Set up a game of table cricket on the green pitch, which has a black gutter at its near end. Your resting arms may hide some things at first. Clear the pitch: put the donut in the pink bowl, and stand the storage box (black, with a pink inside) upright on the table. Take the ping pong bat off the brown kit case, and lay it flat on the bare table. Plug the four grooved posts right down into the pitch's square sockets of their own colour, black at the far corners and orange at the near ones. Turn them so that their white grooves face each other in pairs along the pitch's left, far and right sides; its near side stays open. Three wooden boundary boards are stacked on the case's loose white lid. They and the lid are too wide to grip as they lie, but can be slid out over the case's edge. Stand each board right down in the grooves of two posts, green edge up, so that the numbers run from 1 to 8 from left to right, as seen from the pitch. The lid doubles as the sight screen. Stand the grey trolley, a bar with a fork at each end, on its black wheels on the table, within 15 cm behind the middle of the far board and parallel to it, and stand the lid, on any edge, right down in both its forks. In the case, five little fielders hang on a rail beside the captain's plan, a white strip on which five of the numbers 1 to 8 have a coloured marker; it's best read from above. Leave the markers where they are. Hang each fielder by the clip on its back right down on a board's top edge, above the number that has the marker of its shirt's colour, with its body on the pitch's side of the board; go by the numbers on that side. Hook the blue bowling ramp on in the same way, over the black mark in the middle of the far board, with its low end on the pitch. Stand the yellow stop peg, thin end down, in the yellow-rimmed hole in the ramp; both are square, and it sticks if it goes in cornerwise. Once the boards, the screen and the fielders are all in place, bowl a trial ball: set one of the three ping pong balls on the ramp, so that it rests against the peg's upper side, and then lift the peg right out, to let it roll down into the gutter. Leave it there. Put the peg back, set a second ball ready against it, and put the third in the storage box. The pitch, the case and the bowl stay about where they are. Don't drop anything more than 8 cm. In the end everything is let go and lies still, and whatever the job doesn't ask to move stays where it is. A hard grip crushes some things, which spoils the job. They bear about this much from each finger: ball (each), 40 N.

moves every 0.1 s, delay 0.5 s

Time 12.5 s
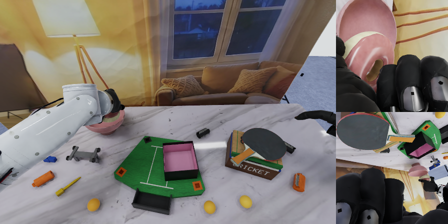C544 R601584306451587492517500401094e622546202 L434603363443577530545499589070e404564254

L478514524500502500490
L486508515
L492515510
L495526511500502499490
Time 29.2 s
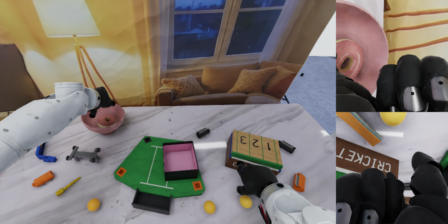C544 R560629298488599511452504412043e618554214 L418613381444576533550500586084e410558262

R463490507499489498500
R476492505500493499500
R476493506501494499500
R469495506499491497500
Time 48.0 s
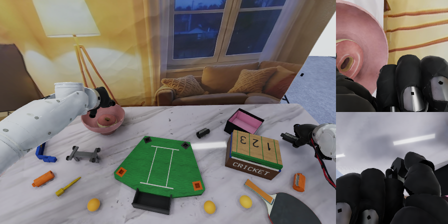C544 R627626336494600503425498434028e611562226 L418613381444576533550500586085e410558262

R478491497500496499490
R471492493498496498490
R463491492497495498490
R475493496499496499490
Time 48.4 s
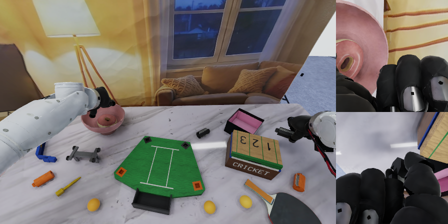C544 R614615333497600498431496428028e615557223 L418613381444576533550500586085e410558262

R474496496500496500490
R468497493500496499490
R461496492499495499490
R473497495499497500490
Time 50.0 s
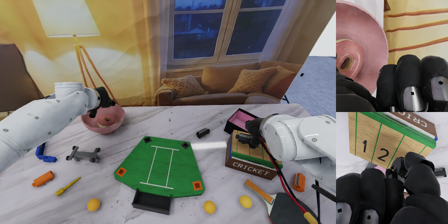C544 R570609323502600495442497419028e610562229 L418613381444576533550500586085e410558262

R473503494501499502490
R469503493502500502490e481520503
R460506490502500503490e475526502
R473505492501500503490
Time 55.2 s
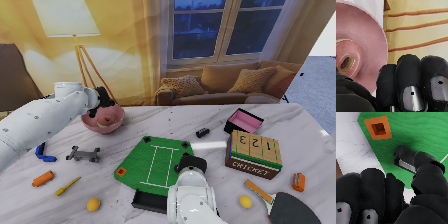C544 R518635311492599512442505419047e559598207 L418613381444576533550500586085e410558262

R501497498507484494500
R500498498507483494500
R501499499507483493500
R501499499507484493500
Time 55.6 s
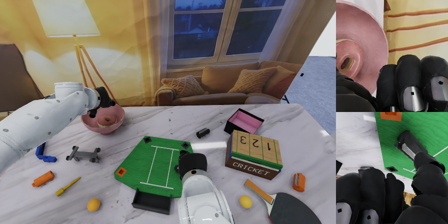C544 R517631311497598521464519408047e570596206 L418613381444576533550500586085e410558262

R501499499507484493500
R501499499507483493500
R501499499507484494500
R502500500507484493500
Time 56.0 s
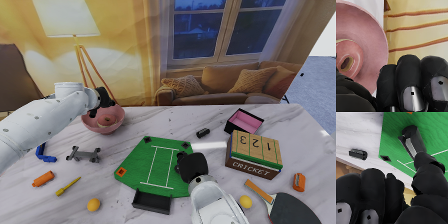C544 R517630311500595532490532406047e580593205 L418613381444576533550500586085e410558262

R502501500507484493500
R503501501507484493500
R503502500507484493500
R503502501507484493500
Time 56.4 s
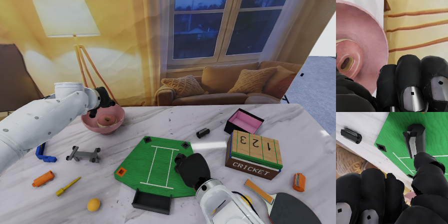C544 R517628311499591542515542410047e589588206 L418613381444576533550500586085e410558262

R502502501507484493500
R503501502507484493500
R503501501507484493500
R503501502507484493500
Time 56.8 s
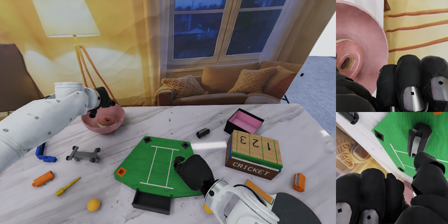C544 R517628311496586551540548422047e596583209 L418613381444576533550500586085e410558262

R502502502507484493500
R503502502508484493500
R503502502507484493500
R503502502507485493500
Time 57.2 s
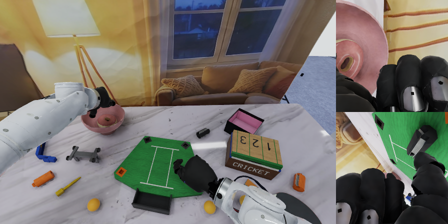C544 R517628311490581558562551440047e601579213 L418613381444576533550500586085e410558262

R503501503508485493500
R503502502507484493500
R503501503507484493500
R503500503507484493500
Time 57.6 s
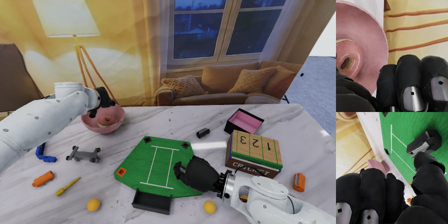C544 R516629311482575563579549463047e603576218 L418613381444576533550500586085e410558262

R502500503507484493500
R502500503507485494500
R501500503508485494500
R500501503508484494500
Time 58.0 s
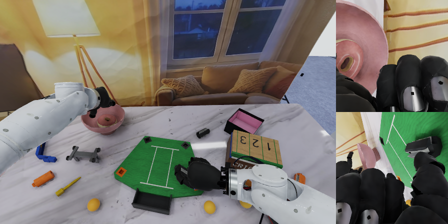C544 R516629311473570566589544489047e604573224 L418613381444576533550500586085e410558262

R500500503507484494500
R500499503507484493500
R500499503508484494500
R500499503508484494500
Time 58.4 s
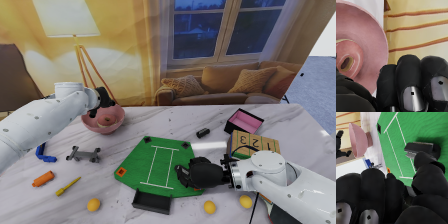C544 R517630311464566566592535515047e603571231 L418613381444576533550500586085e410558262

R500500503507484494500
R499499503507484494500
R500500503508484494500
R500499503508484494500
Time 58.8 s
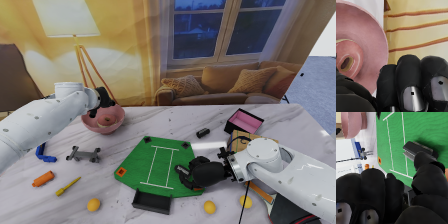C544 R517630311454563563588524541047e600569238 L418613381444576533550500586085e410558262

R500503503505489495500
R499505503503494498500
R500508500502496498500e496493509
R501508500501496498500e497491510
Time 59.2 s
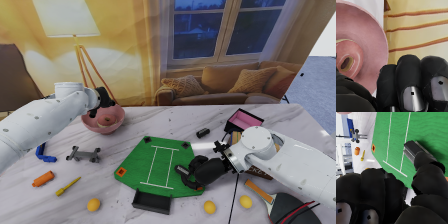C544 R517630311445561557577510563047e597567245 L418613381444576533550500586085e410558262

R502508501502496498500
R501508501502496498500
R500504500
hold
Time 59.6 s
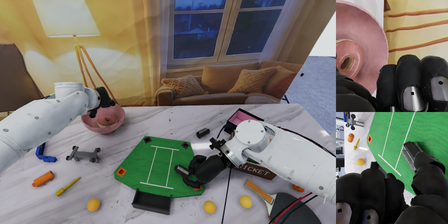C544 R516632311441560554570504572047e594566249 L418613381444576533550500586085e410558262

hold
hold
hold
R501508500
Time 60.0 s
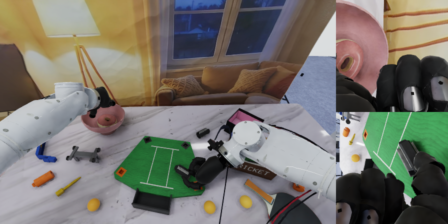C544 R516635311440560552566500576047e592564252 L418613381444576533550500586085e410558262

R501514499500499500500
R500515498
R500509498
R500507499e497496506
R500508499500499499500e496495507
R501509500
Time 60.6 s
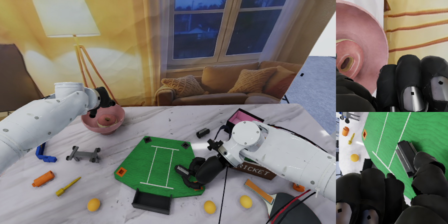C544 R517637312439560552565500576047e591564253 L418613381444576533550500586085e410558262

R500508501
R500508500
R500508499
R500505499e497497504
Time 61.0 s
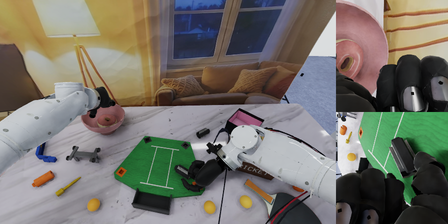C544 R517640311439561551564500577047e589565254 L418613381444576533550500586085e410558262

R500502499e498496504
hold
hold
hold
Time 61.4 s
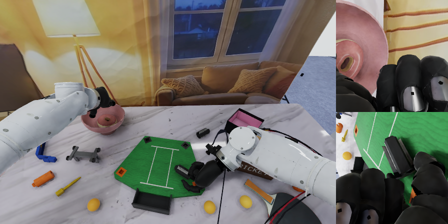C544 R517643311439561551564500577047e588565255 L418613381444576533550500586085e410558262

R501501500500499500460
R501501500500499500460
R500500501500500500475
R499499500500500500475
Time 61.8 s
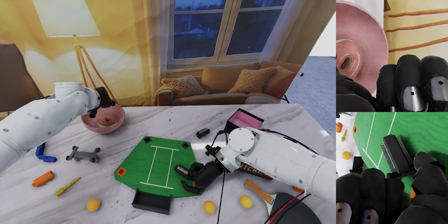C544 R516643311439561551564500577047e587564256 L418613381444576533550500586085e410558262

R499499500500500500475
hold
hold
hold
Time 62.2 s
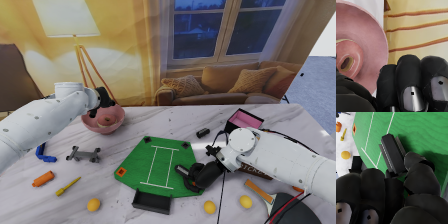C544 R517644311439561551564500577029e587564256 L418613381444576533550500586085e410558262

hold
R498482502498502501490
R497464504496504502490
R494467508493508505490
R491480510491512507490
R491490509489513507490
R491491509488513507490e497500502
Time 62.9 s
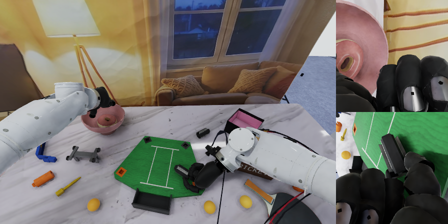C544 R516642311440562550565501576029e588563256 L418613381444576533550500586085e410558262

R490492510488513507490e497500503
R491495509489512505490
R491497509489512506490
R490497509489513507490
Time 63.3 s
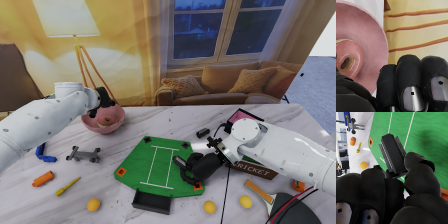C544 R514631315442563551575516564029e590562255 L418613381444576533550500586085e410558262

R490498509488513506490
R490497508488513507490
R489497509489513507490
R490498508489513507490
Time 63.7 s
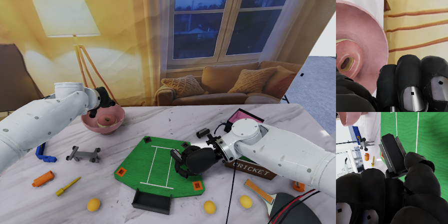C544 R510628319445566551583534545029e589563255 L418613381444576533550500586085e410558262

R488497508489512507490
R489497508488512507490
R489497508488513507490
R489498507489513507490
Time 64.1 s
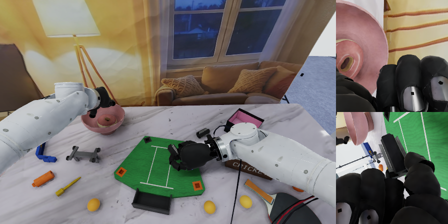C544 R506627324449570550586547521029e588566254 L418613381444576533550500586085e410558262

R488498507489512507490
R488498507488512507490
R488497508488513508490
R488497507489513508490
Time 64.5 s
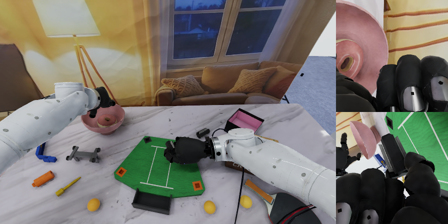C544 R503626328452574548582557495029e586570252 L418613381444576533550500586085e410558262

R488497507489512507490
R488497507488512507490
R488496508489512507490
R488497507489512508490
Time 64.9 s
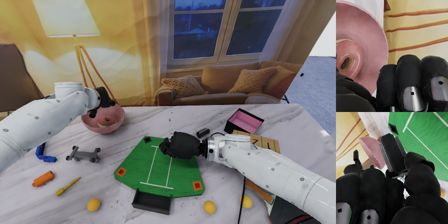C544 R499625332453576545574561473029e585573249 L418613381444576533550500586085e410558262

R488496508489513508490
R488497508489513507490
R488496508489513507490
R488496508488513508490
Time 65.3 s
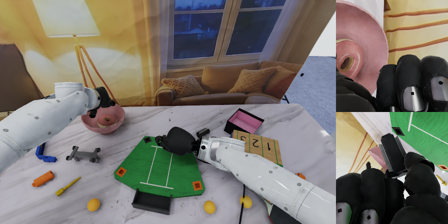C544 R495624336454579540559561447029e582578246 L418613381444576533550500586085e410558262

R488496508489512508490
R488497508489512507490
R489497508489513507490
R488496509489513508490
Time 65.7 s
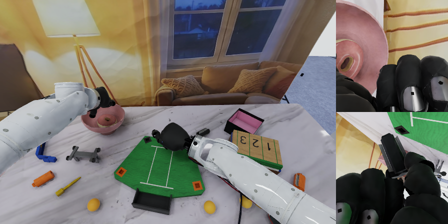C544 R491623340454581536540555427029e578582244 L418613381444576533550500586085e410558262

R488497509489513508490
R488498509489513508490
R489500508488513507490
R489500509488513507490
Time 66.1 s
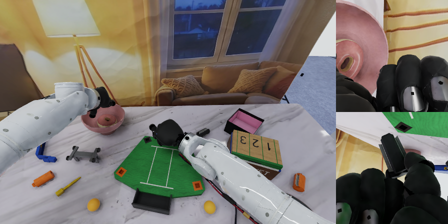C544 R487623344452582531520545413029e571585242 L418613381444576533550500586085e410558262

R489501510489513508490
R489504510489513508490
R490506509488513507490
R489505510488513507490
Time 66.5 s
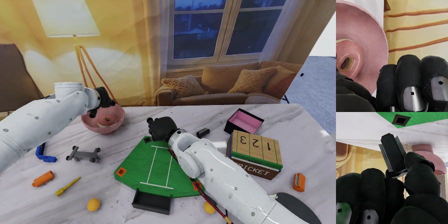C544 R483622348449582527498531405029e563587242 L418613381444576533550500586085e410558262

R492507508492509505490
R495509504496504503490
R499511502497503502490
R498509502498502501490
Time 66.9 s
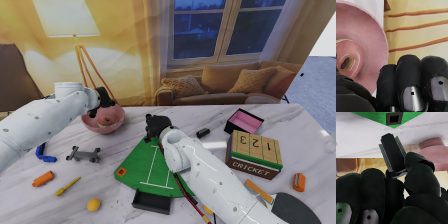C544 R479624352446581524477513404029e553588243 L418613381444576533550500586085e410558262

R498507502499502501490
R499506502499502502490
R498506502498502502490
R498506502498502501490
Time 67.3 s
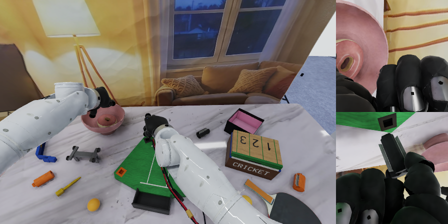C544 R477628354444580522468503405029e547587244 L418613381444576533550500586085e410558262

R498503501
hold
hold
hold
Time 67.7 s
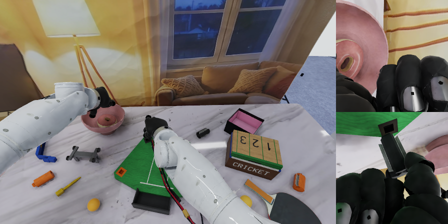C544 R476631355443579522465501406029e544586245 L418613381444576533550500586085e410558262

hold
hold
hold
R498502500498501500490
